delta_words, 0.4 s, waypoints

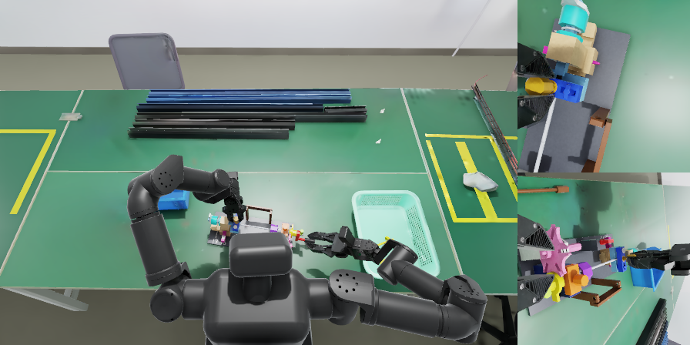R 199 1196 444, -80 50 33, 37 -1 93, 30. L -105 1231 551, 0 100 0, 100 0 8, 21. Camera 1384, 0 84 54, 100 1 0

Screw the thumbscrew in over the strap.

R right 0 tipaway 0 open 1 L right 0 tipaway 0 open 22
